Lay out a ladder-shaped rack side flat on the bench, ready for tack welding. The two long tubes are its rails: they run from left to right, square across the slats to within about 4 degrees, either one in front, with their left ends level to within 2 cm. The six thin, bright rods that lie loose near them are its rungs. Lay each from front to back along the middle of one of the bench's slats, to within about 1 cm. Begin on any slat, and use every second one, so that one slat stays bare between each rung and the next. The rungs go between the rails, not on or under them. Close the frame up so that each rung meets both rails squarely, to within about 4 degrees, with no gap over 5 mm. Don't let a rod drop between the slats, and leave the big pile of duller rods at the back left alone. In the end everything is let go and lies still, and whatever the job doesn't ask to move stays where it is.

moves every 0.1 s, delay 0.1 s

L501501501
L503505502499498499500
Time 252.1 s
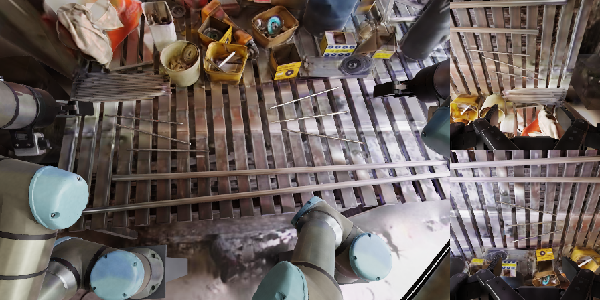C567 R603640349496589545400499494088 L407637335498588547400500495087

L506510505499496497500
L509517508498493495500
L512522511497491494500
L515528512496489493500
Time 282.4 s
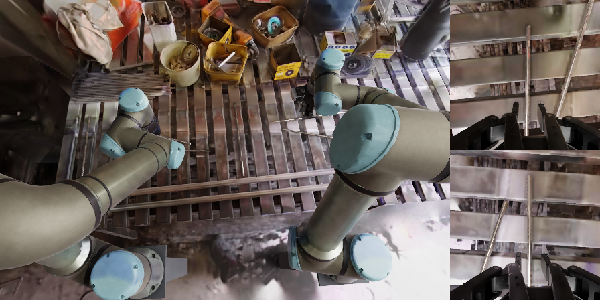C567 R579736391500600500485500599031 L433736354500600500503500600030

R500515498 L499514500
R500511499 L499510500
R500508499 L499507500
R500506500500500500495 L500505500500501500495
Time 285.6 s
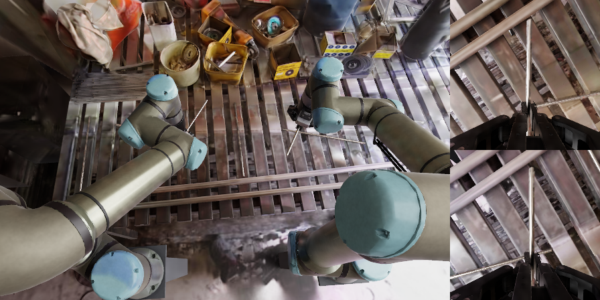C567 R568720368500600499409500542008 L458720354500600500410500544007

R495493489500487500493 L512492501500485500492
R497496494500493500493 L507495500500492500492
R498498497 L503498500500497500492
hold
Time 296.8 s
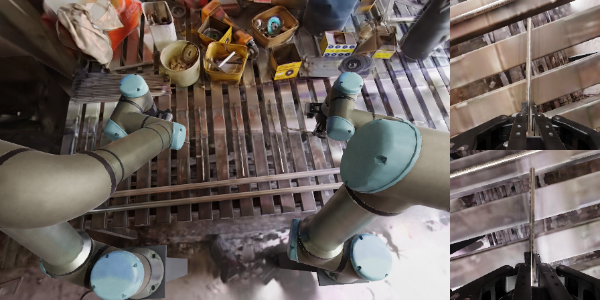C567 R590737371500600500518500598008 L431736369500600500472500404007

R495489501500478500493 L493490491500512500492
R494490501500478500493 L492491489500512500492
R493491500500478500493 L491492488500512500492
R493491500500478500493 L491492488500513500492
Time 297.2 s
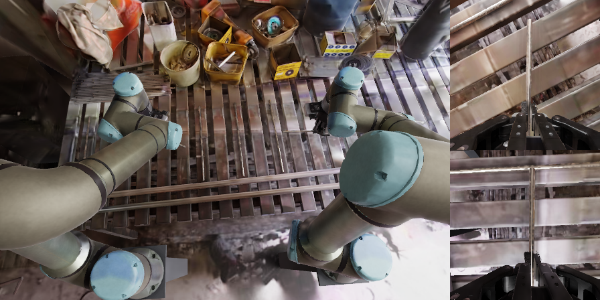C567 R588732370500600500492500600008 L429732366500600500458500409007

R494490500501478500493 L491492488500512500492
R494490501501478500493 L492491489500513500492
R494490501500478500493 L492491488500512500492
R493491500500479500493 L492492488499512500492
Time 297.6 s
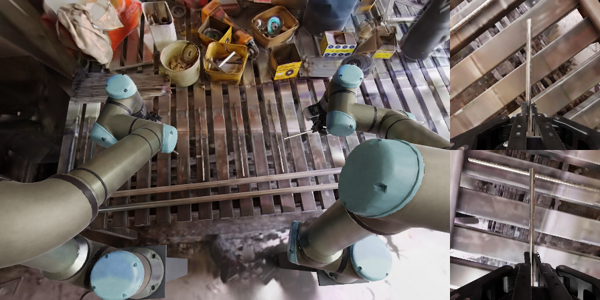C567 R586729370500600500465500594008 L426729362500600500445500417007

R494490501500479500493 L491492488500512500492
R494491500501478500493 L491492488500512500492
R493491500500478500493 L491492488500513500492
R493491500500478500493 L491492488500512500492
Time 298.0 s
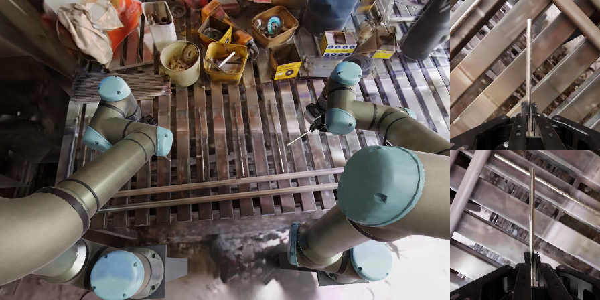C567 R583726370500600500442500581008 L423726358500600500433500426007

R493491500500478500493 L491492488500512500492
R494490501500478500493 L492492488500512500493
R494490501500478500493 L492492488499513500492
R494490501500478500493 L492492488500513500492
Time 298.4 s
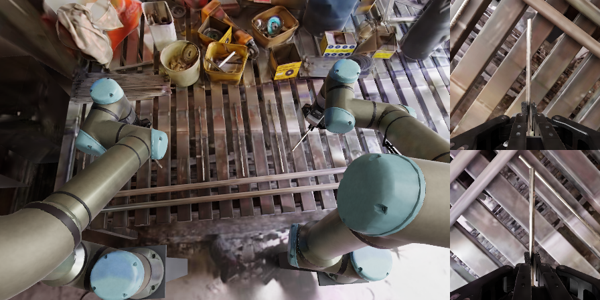C567 R581723370500600499422500562008 L420723354500600500422500437007

R494491500501478500493 L491492488500512500492
R493490501501478500493 L491492488500512500492
R494492501500482500493 L492493490500510500492
R495493501500485500493 L494494492500508500492
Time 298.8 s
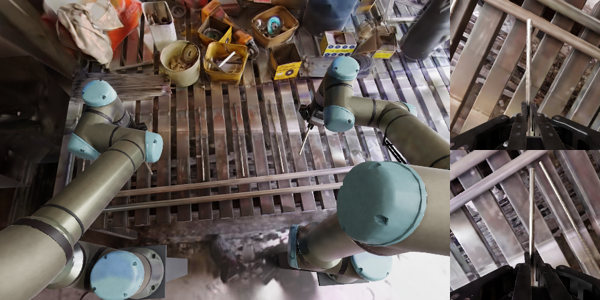C567 R579720370500600500408500539008 L417720350500600500413500450007

R498496500500492500493 L497497495500504500492
R499497500501496500493 L499499498
hold
hold
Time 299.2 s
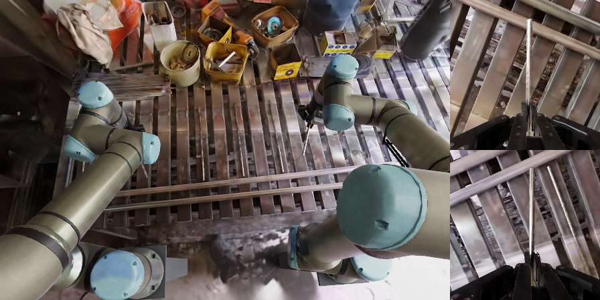C567 R578719370500600500404500530008 L416719349500600500411500455007

hold
hold
L495504499500503500492
L491508499500506500492
L487512499500508500492
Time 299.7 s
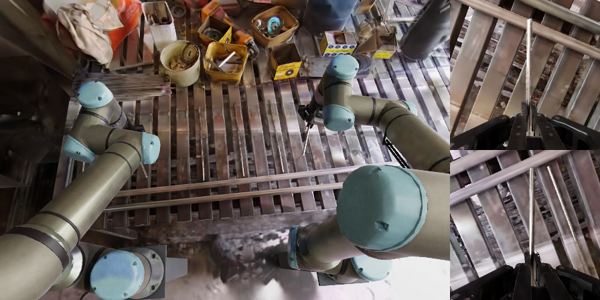C567 R578719370500600500404500529008 L415719348500600500410500456007

L489510499500507500492
L489510499500507500492
L489510499500507500493
L488512499499507500492
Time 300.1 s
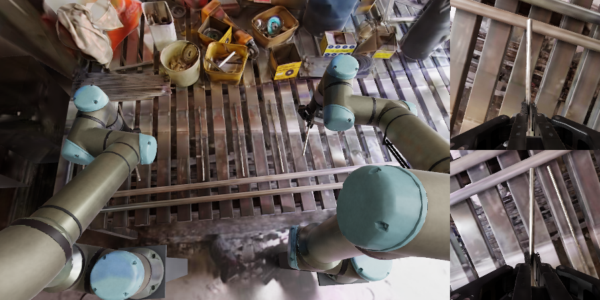C567 R578719370500600500404500529008 L411723348500600500406500465007

L488512498499507500492
L487512498500508500492
L490509499500507500492
L490509499500507500492
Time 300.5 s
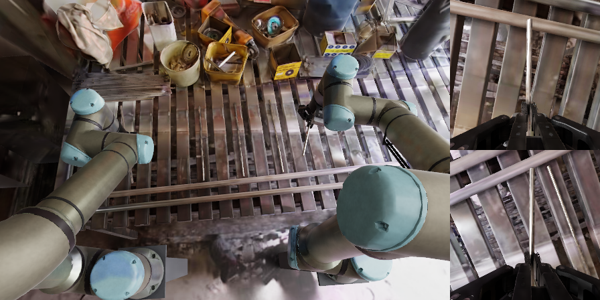C567 R578719370500600500404500529008 L406727348500600500403500474007

L490510499500507500492
L487512500500508500492
L487512499500508500492
L487512499500508500492
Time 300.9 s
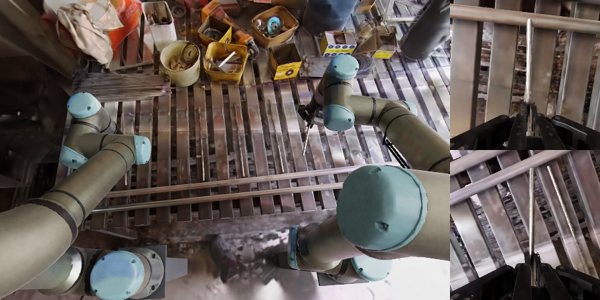C567 R578719370500600500404500529008 L403731348500600500401500483007

L490509500501506499493
L494512499500504500492
L497514499
L497517499
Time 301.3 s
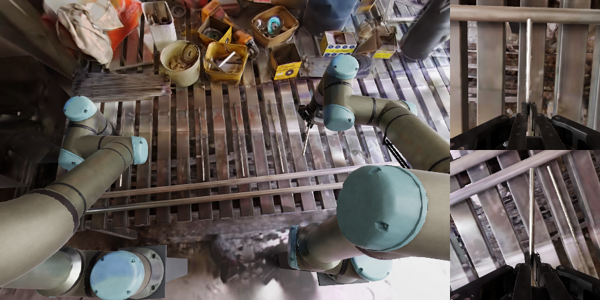C567 R578719370500600500404500529008 L399734348500600500401500490007

L497517499500501500493
L497514499
L498511499
L499508500
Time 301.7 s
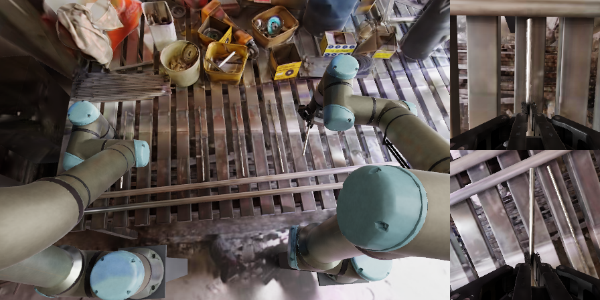C567 R578719370500600500404500529008 L398740347500600500400500491007

L500506500
L500504500
L500501499500501500514
L500500499500501500514
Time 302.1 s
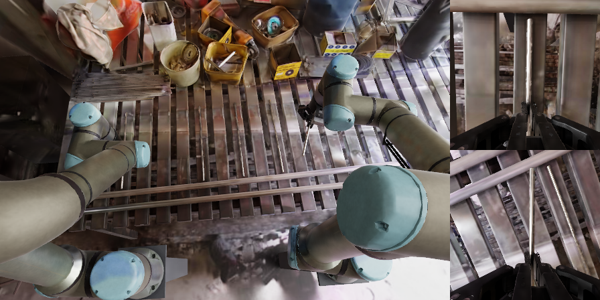C567 R578719370500600500404500529008 L398742348500600500400500491007

L500500499500501500523
L500499500500500500514
L499485499500501500509
L498472497500502500500
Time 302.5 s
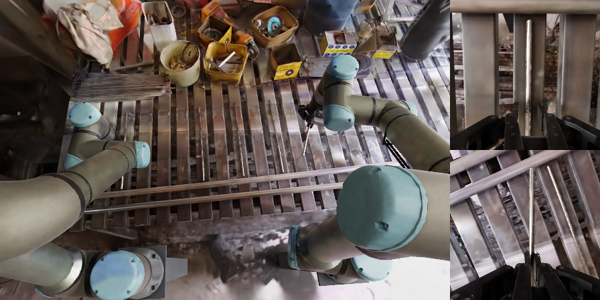C567 R578719370500600500404500529008 L398741347500600500400500492030

L497472497500510500500
L496483496500517500500
L495492496500523500507
L494492495500523500507
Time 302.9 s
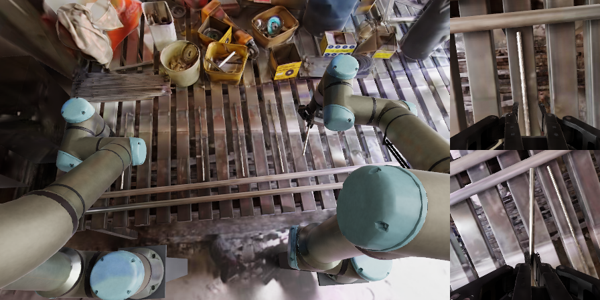C567 R578719370500600500404500529008 L397734346500600500400500506030

L494493494500524500508
L494493493500523499500
L494493493500523499500
L494494492500523500500
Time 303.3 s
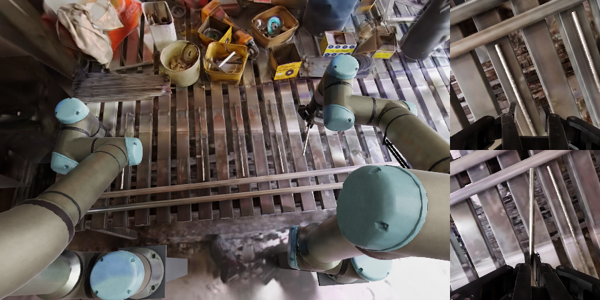C567 R578719370500600500404500529008 L395731344500600500406500534038

L494494493500524500500
L493494492500523500500
L493494492500523500500
L494493493500523500500
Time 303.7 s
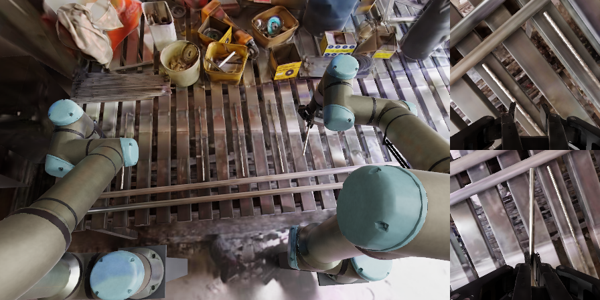C567 R578719370500600500404500529008 L393729341500600500420501560039

L494494493500523500500
L494493493500523500500
L494493494501523500500
L494493492500524500500
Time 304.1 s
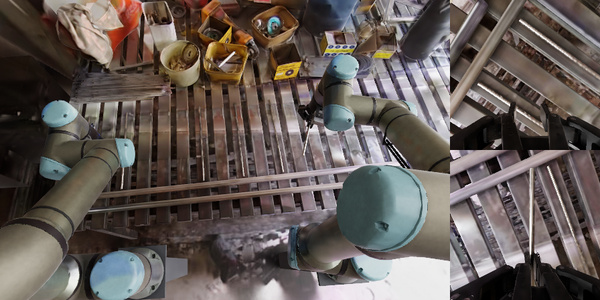C567 R578719370500600500404500529008 L391727338500600500440500580039

L493494492500523500500
L493493492500523500500
L493494493500523500500
L494494492500523500500
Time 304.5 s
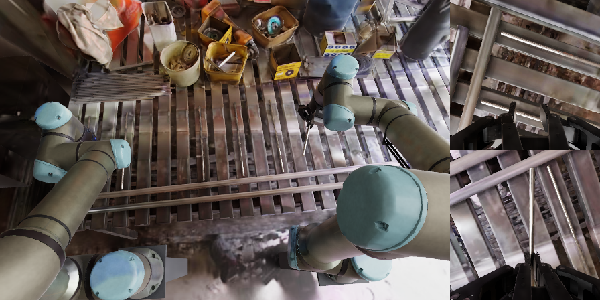C567 R578719370500600500404500529008 L389724336500600500466500594039

L495495493500520500500
L495495495500516500500
L497498497500509500500
L498499499500504500500
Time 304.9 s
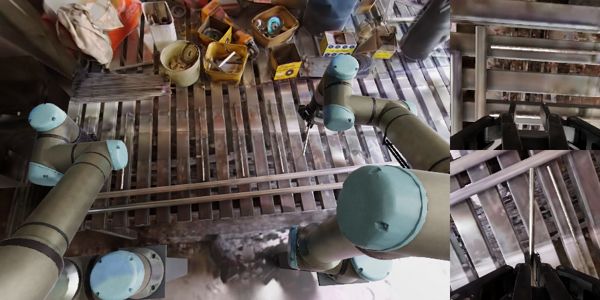C567 R578719370500600500404500529008 L387723334500600500488500599039

hold
hold
hold
R491500502
R467499505
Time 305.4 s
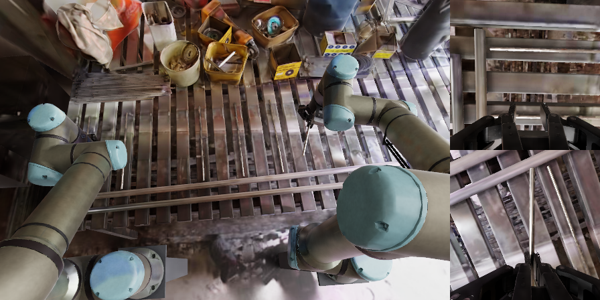C567 R577719370500600500404500529008 L387723333500600500490500600039

R432498507
R400497503
R379498493
R373498481
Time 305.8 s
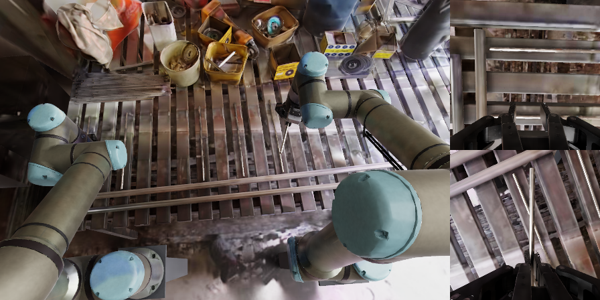C567 R552718372500600500404500529008 L387723333500600500490500600039

R380499472
R401500469
R434501475
R470501487
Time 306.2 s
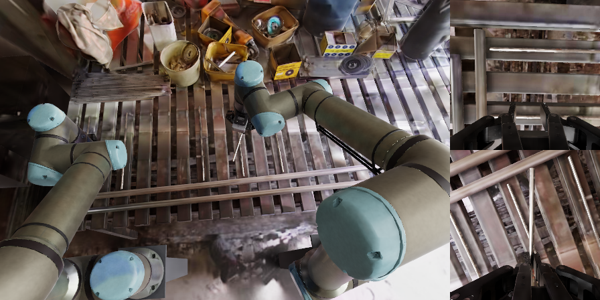C567 R512717363500600500404500529008 L387723333500600500490500600039

R492500497
hold
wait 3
R491500502
R467501505
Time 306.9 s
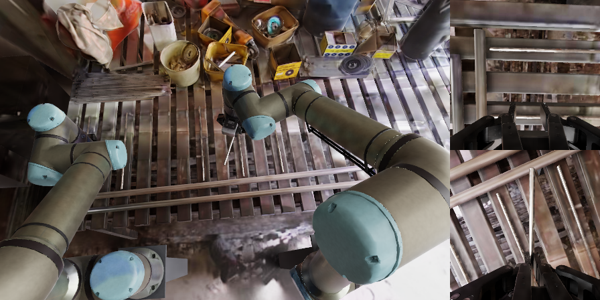C567 R507718361500600500404500529008 L387723333500600500490500600039

R432503508
R400507504
R379512494
R373517480
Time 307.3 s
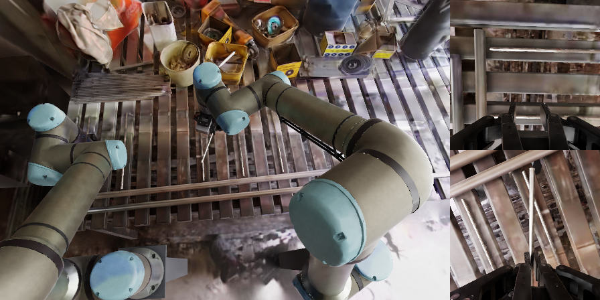C567 R482719363500600500404500529008 L387723333500600500490500600039

R380520469
R402520466
R435515473
R471508486
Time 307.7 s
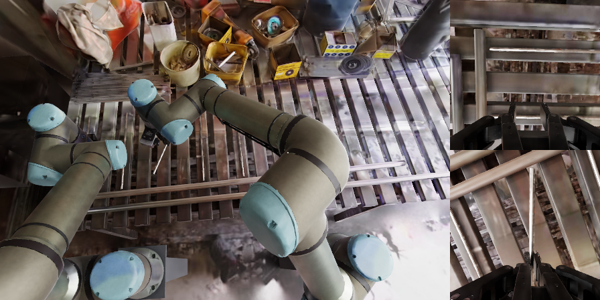C567 R442725354500600500404500529008 L387723333500600500490500600039

R493503496
hold
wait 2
R500504500500495500493
R500508499500490500493
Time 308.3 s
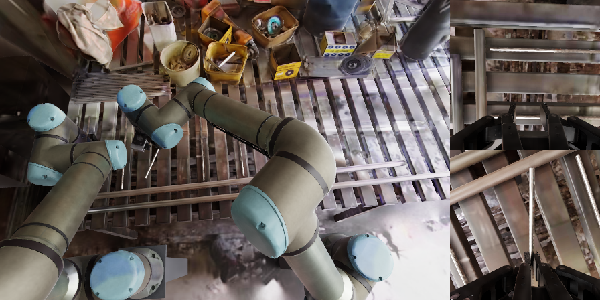C567 R437726351500600500404500529008 L387723333500600500490500600039

R500512499500483500493
R500515498500480500493
R500516499500478500493
R500516498500478499493
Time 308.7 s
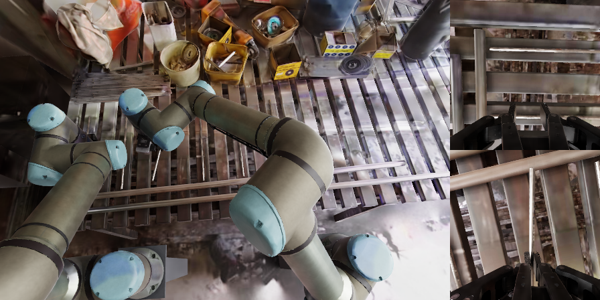C567 R437731351500600500400500509008 L387723333500600500490500600039

R500516499500486499493
R500517499500493500493
R500517500
R500517499499498500493
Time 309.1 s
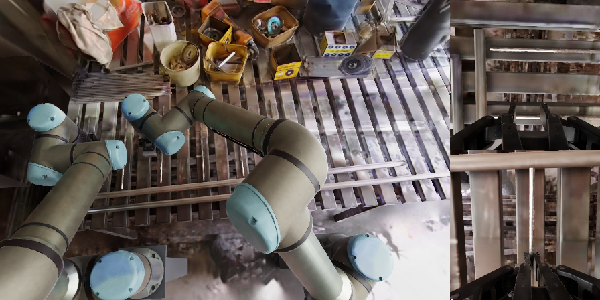C567 R437736351500600500400500493008 L387723333500600500490500600039

R500513499
R500510499
R499506500
R500505500
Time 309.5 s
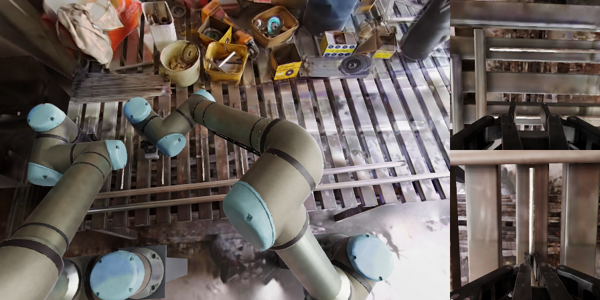C567 R437741351500600500400500492008 L387723333500600500490500600039

R500504500
R500502500500500500515
R500501500500500500515
R500500499500500500524
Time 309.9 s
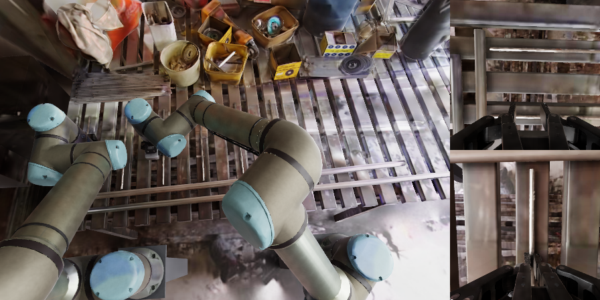C567 R437742351500600500400500492013 L387723333500600500490500600039

R500499499500500500514
R501487499500500500509
R502475499
R508470499500506500500
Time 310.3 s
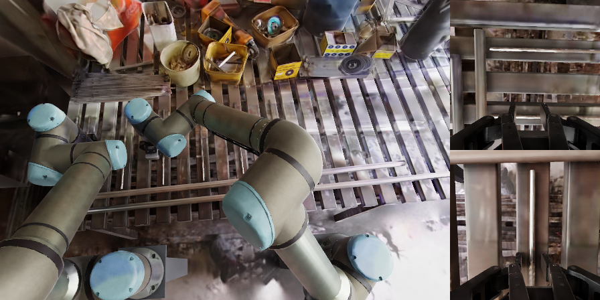C567 R437740351501600500400501492031 L387723333500600500490500600039

R514474499500512501500
R521480498500518501509
R523482497500518500509
R520485498501516500508
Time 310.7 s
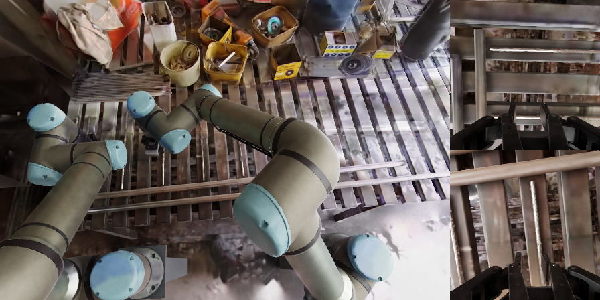C567 R443732350500600499400500507036 L387723333500600500490500600039

R517487498501513500500
R510492499501508500500
R504495500500503500500
hold
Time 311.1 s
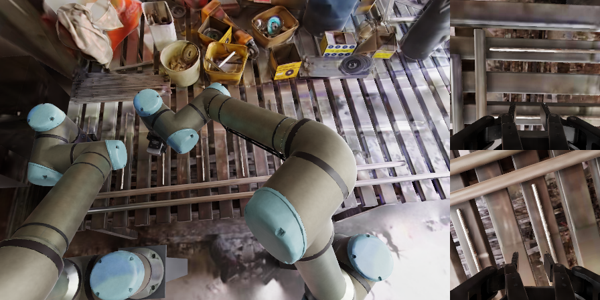C567 R448728349500600500402500521040 L387723333500600500490500600039

hold
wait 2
R503498504
R514497513500502500500
R530496526500505500500
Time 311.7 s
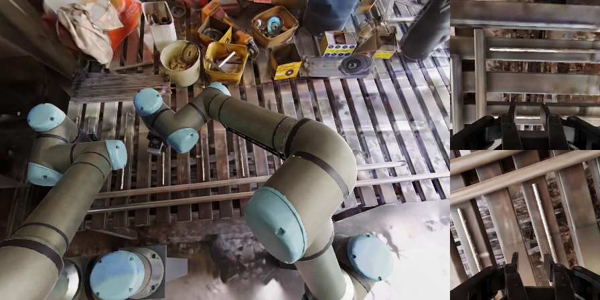C567 R449728350500600500402500521040 L387723333500600500490500600039

R548495539500508500500
R565493550500510501500
R582492557500511501500
R599491559500513500500
